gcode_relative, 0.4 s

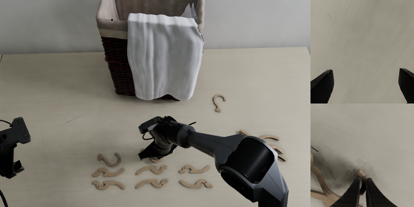R 250 -27 22, -1 0 -100, 42 -91 0, 7. L 205 427 124, 2 2 -100, -84 -54 -2, 79. Camera -2 3 855, 48 -1 -88, 0 -100 1

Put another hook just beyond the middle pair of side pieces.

T1 G91 G1 X0.1 Y0.3 Z-0.7 A0.0 B0.0 C0.0 S0.0
T2 G91 G1 X0.0 Y0.0 Z0.0 A0.0 B0.0 C0.0 S80.2
